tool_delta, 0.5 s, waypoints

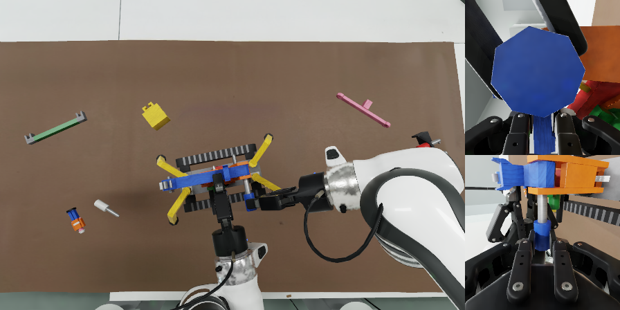R 51 543 -45, -84 51 -18, 49 86 12, 22. L -31 548 7, -20 -1 98, -1 100 0, 21. Camera 748, 0 99 11, 100 0 0

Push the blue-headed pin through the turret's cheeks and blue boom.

R516497495501503502478 L501500500500500500479
